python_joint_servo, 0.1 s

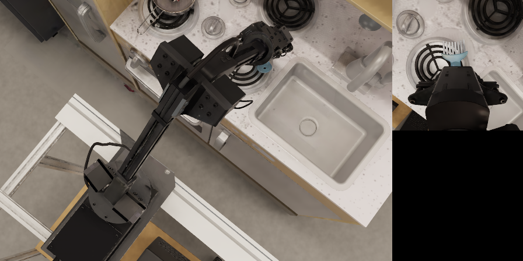R joints -8 36 12 14 32 -63, 377 -36 55, 20 9 -98, 68 -73 7, 21. Camera 66 -104 842, 13 10 -99, 61 -79 0
arm.servo_j([-0.135, 0.626, 0.209, 0.246, 0.554, -1.100])
arm.gripper.move(0.021)

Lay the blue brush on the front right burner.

arm.servo_j([-0.106, 0.577, 0.353, 0.295, 0.455, -1.140])
arm.gripper.move(0.000)
